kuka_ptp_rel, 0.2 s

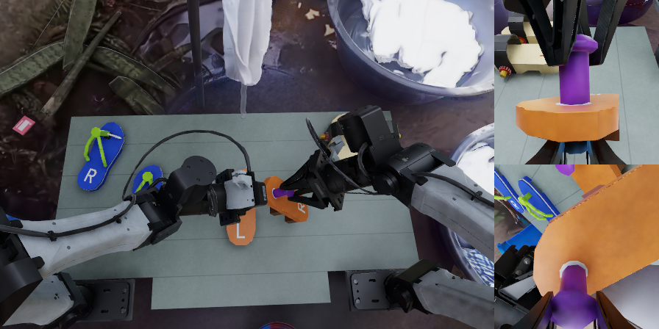R joints 28 78 46 -35 -44 76, 197 -100 280, -6 76 -65, -64 -53 -56, 28. L joints -53 97 37 30 26 18, 195 -48 243, 12 -89 -45, -99 -10 -6, 17. Camera 55 3 883, 31 -3 -95, -3 -100 2

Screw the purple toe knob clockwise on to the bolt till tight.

R: PTP_REL {A1 0.09, A2 -0.24, A3 -0.22, A4 0.32, A5 0.11, A6 7.99}
R: GRIP(0.0)
L: PTP_REL {A1 0.00, A2 0.00, A3 0.00, A4 0.00, A5 0.13, A6 -0.15}
L: GRIP(0.0)
